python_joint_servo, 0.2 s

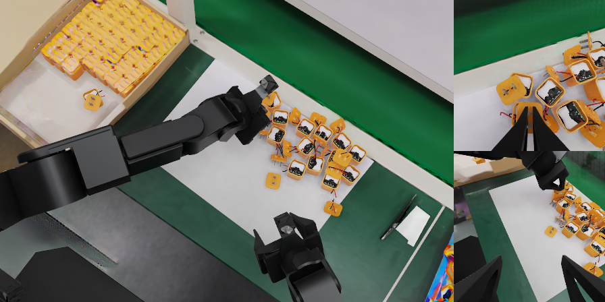R joints -18 45 20 -89 -49 46 39, 431 -225 146, 41 70 -59, 87 -50 1, 69. L joints 46 11 -40 37 25 13 -40, 631 -64 53, 61 -22 -76, -33 -94 2, 5. Camera 185 -289 1394, 24 17 -96, 57 -82 0
right.servo_j([-0.312, 0.781, 0.357, -1.550, -0.859, 0.811, 0.683])
right.gripper.move(0.069)
left.servo_j([0.811, 0.194, -0.697, 0.642, 0.429, 0.220, -0.704])
left.gripper.move(0.005)

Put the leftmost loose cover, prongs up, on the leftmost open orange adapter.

right.gripper.move(0.070)
left.servo_j([0.812, 0.192, -0.701, 0.634, 0.425, 0.227, -0.705])
left.gripper.move(0.000)
